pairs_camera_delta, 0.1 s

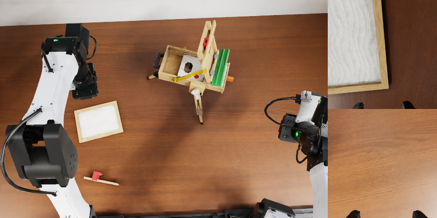R 355 38 762, 11 -21 97, 98 18 -7, 34. L -229 -52 842, -4 33 94, -20 -93 32, 26. Camera 896, 0 -37 -93

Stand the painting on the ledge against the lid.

R: position x=+0 y=+0 z=+0 rotation rx=+0.1 ry=-0.1 rz=+0.1 grip=-1 | L: position x=-9 y=+3 z=+13 rotation rx=-2.1 ry=+1.0 rz=-4.1 grip=-1
